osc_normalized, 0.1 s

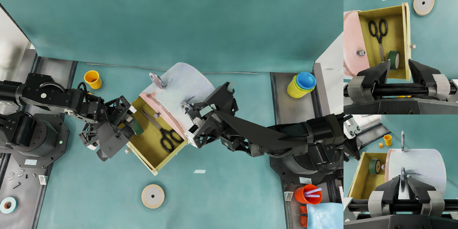R 50 -67 272, 56 63 -54, 74 -67 0, 9. L -8 124 231, -1 -30 -95, -68 70 -22, 40. Camera -202 -29 873, 37 2 -93, 6 -100 0

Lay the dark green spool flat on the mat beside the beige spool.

[0.000, 0.000, 0.000, 0.000, 0.000, 0.000, 1.00, 0.023, 0.001, -0.019, 0.028, 0.021, -0.007, -0.25]
